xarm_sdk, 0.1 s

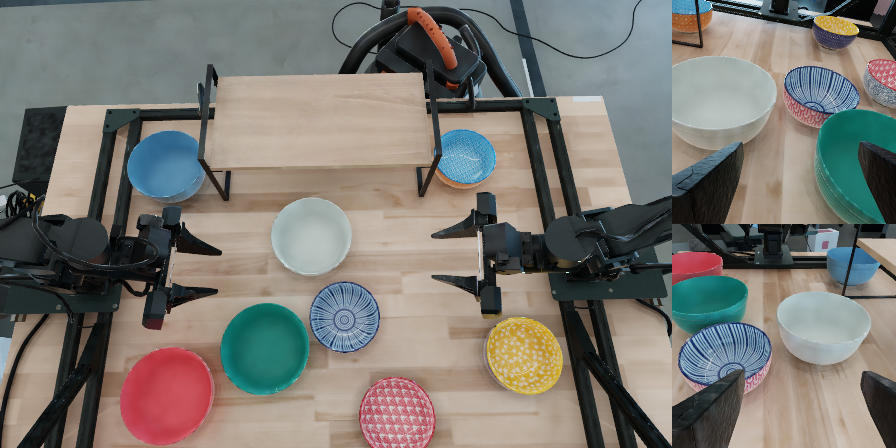R -15 -163 168, 10 93 -35, 99 -10 2, 63. L -25 200 157, -6 -91 -41, -98 -2 18, 63. Camera -199 -1 829, 35 0 -94, -3 -100 -1
right.set_servo_cartesian([-14.6, -162.8, 167.8, 177.3, -69.7, 86.7])
right.set_gripper_position(671)
left.set_servo_cartesian([-24.8, 200.3, 156.6, 156.0, -63.7, -67.2])
left.set_gripper_position(672)

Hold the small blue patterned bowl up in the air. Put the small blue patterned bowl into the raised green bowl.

right.set_servo_cartesian([-20.0, -139.1, 154.4, 183.4, -60.9, 77.5])
right.set_gripper_position(560)
left.set_servo_cartesian([-33.6, 193.5, 145.9, 159.0, -56.1, -70.5])
left.set_gripper_position(558)
